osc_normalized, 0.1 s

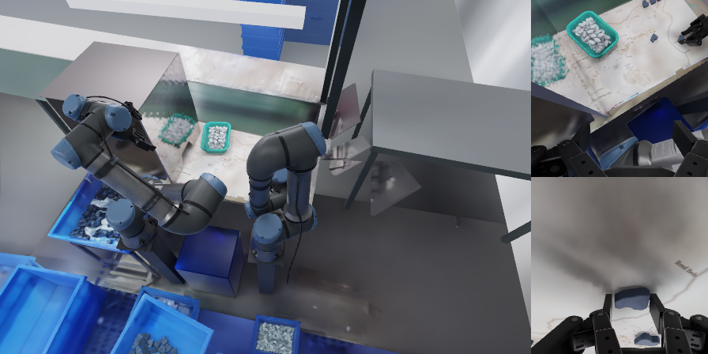R 349 -261 17, 43 25 -87, -54 84 -3, 42. L 221 192 415, 35 -29 -89, -63 -78 1, 87. Camera -462 -342 1250, 56 6 -83, 10 -99 0

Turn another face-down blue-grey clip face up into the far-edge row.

[-0.001, 0.000, 0.018, 0.000, 0.000, 0.000, 0.96, 0.000, 0.000, 0.000, 0.000, 0.000, 0.000, -1.00]
